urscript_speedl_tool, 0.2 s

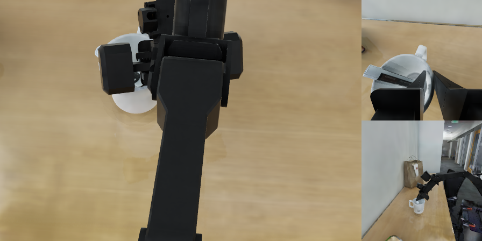R -28 660 436, -26 72 64, 96 14 22, 9. Camera 768, 0 89 45, 100 0 0

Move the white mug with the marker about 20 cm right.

speedl(in_tool([-0.053, 0.165, -0.049, -0.70, -0.02, 0.79]), a=5)
rq_move(255)
